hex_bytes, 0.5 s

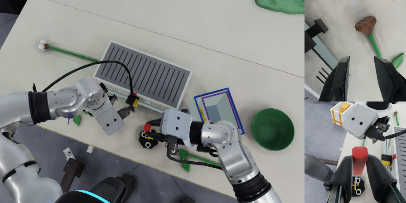R -6 641 111, -89 43 15, 17 0 99, 17. L -129 751 181, 6 100 0, -81 5 -58, 30. Camera 827, 0 96 26, 100 0 0

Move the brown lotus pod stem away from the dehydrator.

805801803800800800FFF79F8C28A17606AC509A20
